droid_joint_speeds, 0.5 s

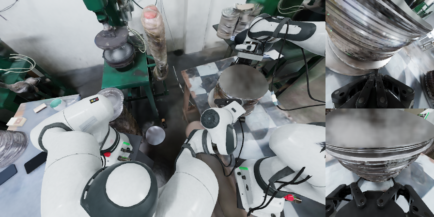R joints -39 74 64 -77 -41 79 -143, 529 -284 29, -66 13 -74, 17 99 2, 90. L joints 45 -71 -121 -113 -125 160 12, 269 -267 19, 45 -51 -73, -21 -86 47, 1. Camera -99 -9 708, 46 19 -87, 21 -97 -10

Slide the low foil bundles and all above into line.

[-0.07, -0.03, 0.01, -0.13, 0.01, 0.05, 0.04, 0.00, 0.00, 0.00, 0.00, 0.00, 0.00, 0.00, 0.00, 1.00]
